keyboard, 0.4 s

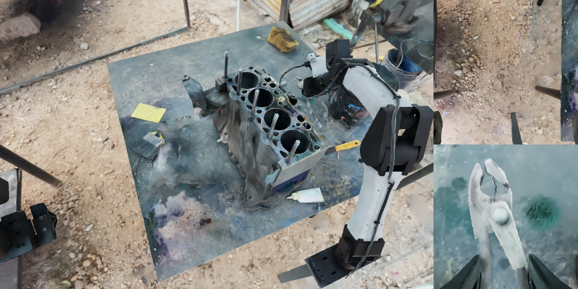R 336 642 641, -12 84 53, 96 -4 27, 37. L -362 467 106, -21 88 43, 91 1 41, 98. Camera 773, 0 84 54, 100 0 0

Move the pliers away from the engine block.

R> a2 f19 w5 k1 x11
